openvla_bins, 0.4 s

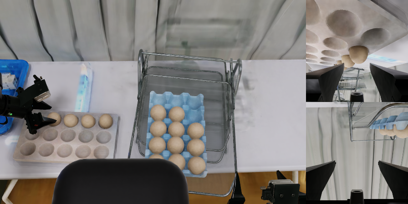R 217 156 655, -5 -73 68, -100 2 -6, 86. L -307 37 945, 62 20 76, -44 -71 55, 53. Camera 856, 3 -59 -80

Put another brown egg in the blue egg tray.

128 128 128 128 128 128 255 128 137 139 128 128 128 160
